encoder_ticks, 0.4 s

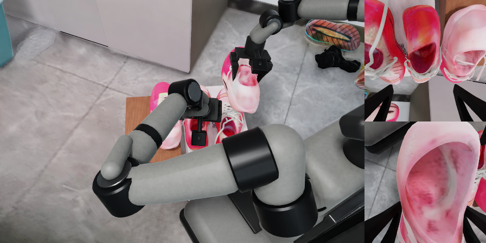R joints -78 49 -81 -87 5 -36 -70, 395 -128 346, -22 24 -94, 51 85 10, 77. L joints -53 55 -64 -126 -82 -48 -42, 382 58 296, 36 -21 -91, 55 84 2, 84. Camera -66 379 1077, 48 -28 -83, -50 -87 0
1159,2609,1130,1063,2100,1633,1253,77,1441,2677,1318,617,1109,1498,1574,84

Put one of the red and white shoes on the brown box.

1151,2816,1087,924,2013,1564,1258,55,1436,2617,1317,684,1165,1476,1534,84
